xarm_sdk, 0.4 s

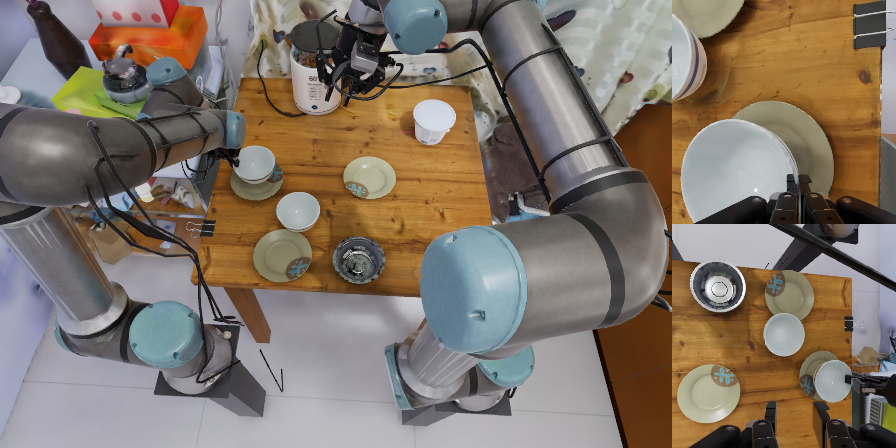R 446 17 395, 0 29 -96, 0 96 29, 33. L 509 299 90, 0 -29 -96, 0 96 -29, 4. Camera -198 -11 981, 51 2 -86, 5 -100 1
right.set_servo_cartesian([445.5, 16.7, 395.2, 163.1, 0.1, 180.0])
right.set_gripper_position(323)
left.set_servo_cartesian([508.5, 299.5, 89.7, -163.0, -0.1, -179.8])
left.set_gripper_position(38)

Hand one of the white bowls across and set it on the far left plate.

right.set_servo_cartesian([445.5, 16.7, 395.2, 163.1, 0.2, 180.0])
right.set_gripper_position(319)
left.set_servo_cartesian([507.3, 302.4, 86.7, -163.0, -0.2, -179.8])
left.set_gripper_position(0)
